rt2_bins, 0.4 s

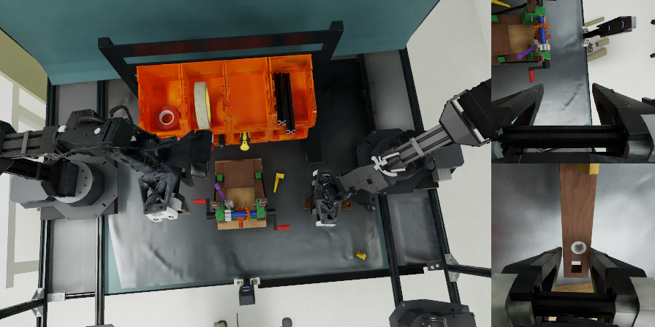R -111 -214 63, -9 18 -98, -99 9 11, 28. L -108 96 395, -36 -36 -86, -93 9 35, 54. Camera -198 -10 1043, 22 -1 -98, -8 -100 0

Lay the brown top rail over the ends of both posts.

0 114 160 177 196 191 96 255 130 94 120 75 64 84 5
